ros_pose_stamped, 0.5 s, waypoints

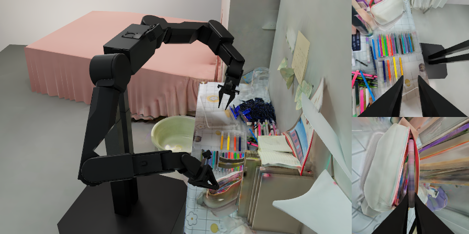R 547 -260 101, 77 12 -63, 63 -32 71, 11. L 473 152 195, -14 -58 -81, -98 -1 17, 29. Base. Camera 718 -1202 1067, -27 78 -56, 94 33 0
right_pose: {position: {x: 0.5471, y: -0.2601, z: 0.1007}, orientation: {x: 0.720, y: 0.545, z: 0.379, w: 0.204}}
right_gripper: {position: 0.0107}
left_pose: {position: {x: 0.4733, y: 0.1525, z: 0.1949}, orientation: {x: 0.694, y: -0.650, z: 0.155, w: 0.270}}
left_gripper: {position: 0.0287}
base: {forward: 0.0000, left: 0.0000, turn_left: 0.000}

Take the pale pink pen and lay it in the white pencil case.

right_pose: {position: {x: 0.5524, y: -0.2589, z: 0.0958}, orientation: {x: 0.716, y: 0.549, z: 0.380, w: 0.204}}
right_gripper: {position: 0.0257}
left_pose: {position: {x: 0.4729, y: 0.1525, z: 0.1942}, orientation: {x: 0.695, y: -0.648, z: 0.152, w: 0.273}}
left_gripper: {position: 0.0302}
